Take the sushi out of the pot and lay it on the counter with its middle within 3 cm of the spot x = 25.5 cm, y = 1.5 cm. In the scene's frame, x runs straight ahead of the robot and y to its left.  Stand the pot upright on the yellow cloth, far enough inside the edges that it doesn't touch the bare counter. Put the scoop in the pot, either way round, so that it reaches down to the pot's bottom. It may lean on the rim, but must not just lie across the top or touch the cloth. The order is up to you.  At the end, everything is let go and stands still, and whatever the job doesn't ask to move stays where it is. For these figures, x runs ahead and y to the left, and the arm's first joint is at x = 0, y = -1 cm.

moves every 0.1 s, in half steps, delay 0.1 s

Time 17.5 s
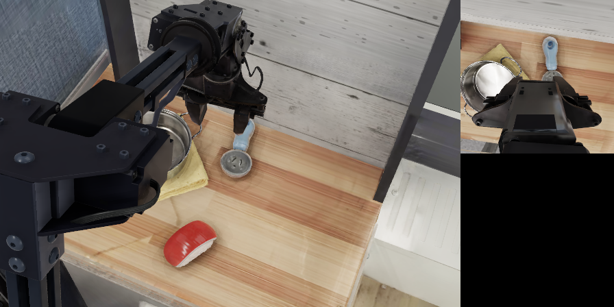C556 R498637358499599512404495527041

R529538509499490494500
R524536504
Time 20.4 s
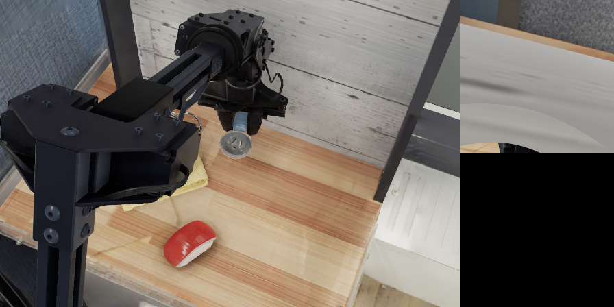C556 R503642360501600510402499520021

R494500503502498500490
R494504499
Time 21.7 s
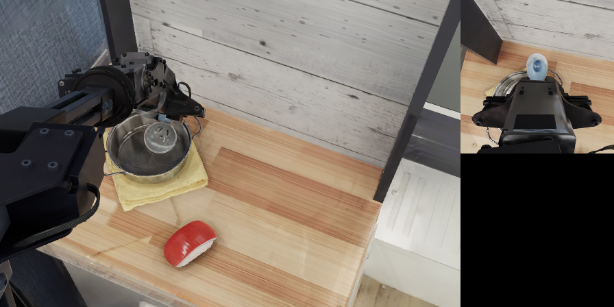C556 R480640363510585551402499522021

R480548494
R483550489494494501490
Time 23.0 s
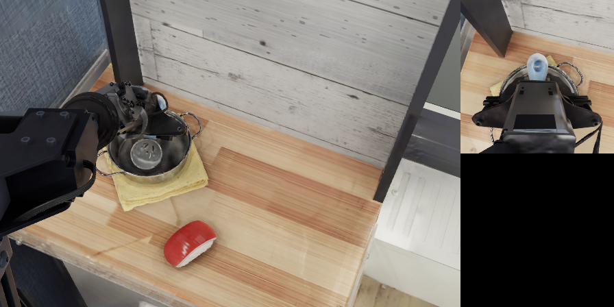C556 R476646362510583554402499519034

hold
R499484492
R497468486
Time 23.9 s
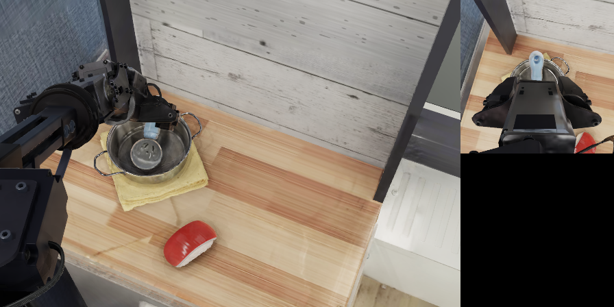C556 R475631356510584554402499521055

R492484495
R502496502500500500500
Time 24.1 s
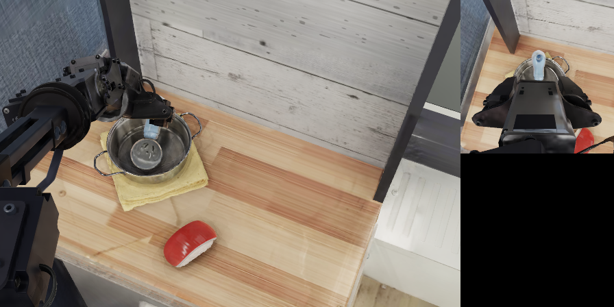C556 R474629355510584554402499519055

R504500502
hold
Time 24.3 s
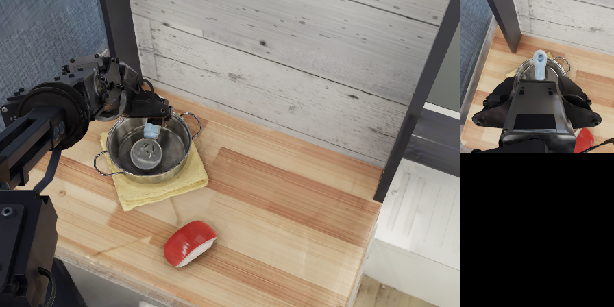C556 R474629355509584554402499519055

hold
hold
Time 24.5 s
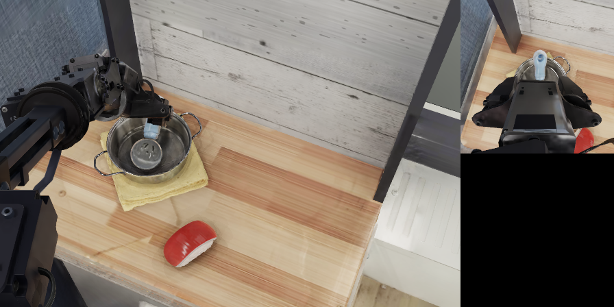C556 R474629355509584554402499519055

hold
hold
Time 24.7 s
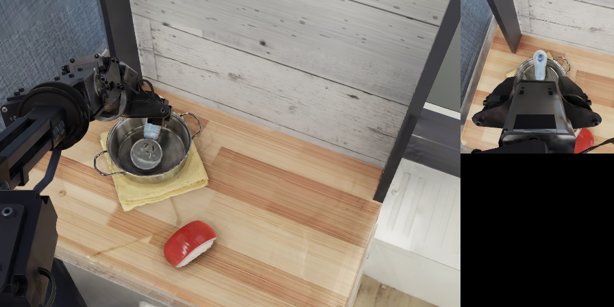C556 R474629355509584554402499519055

hold
hold
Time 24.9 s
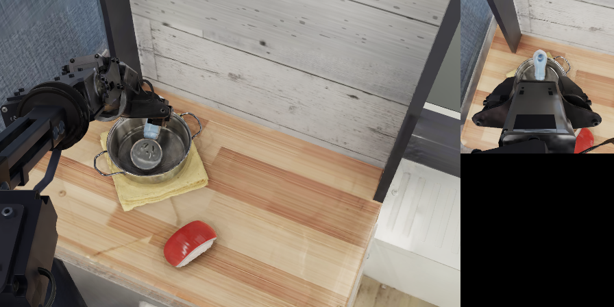C556 R474629355509584554402499519055

hold
hold
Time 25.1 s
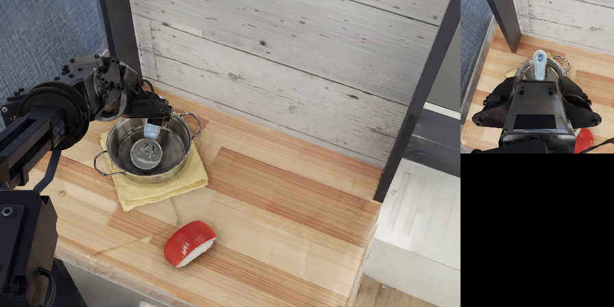C556 R474629354509584554402499519055

hold
hold
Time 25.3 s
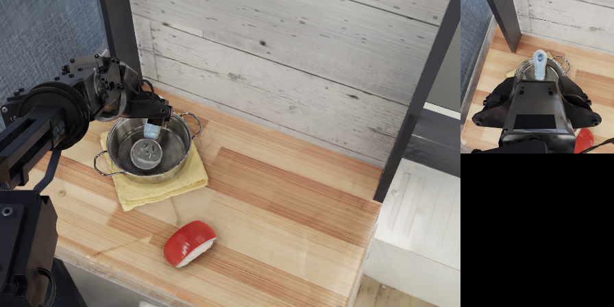C556 R474629354509584554402499519055

hold
hold
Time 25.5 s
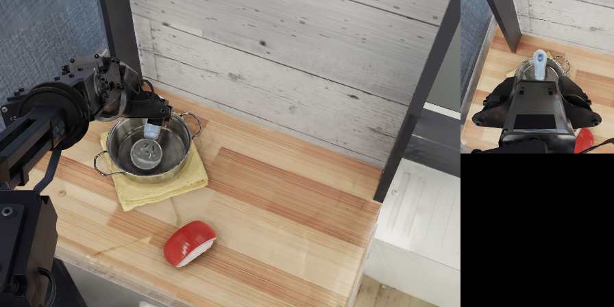C556 R474629354509584554402499519055

done
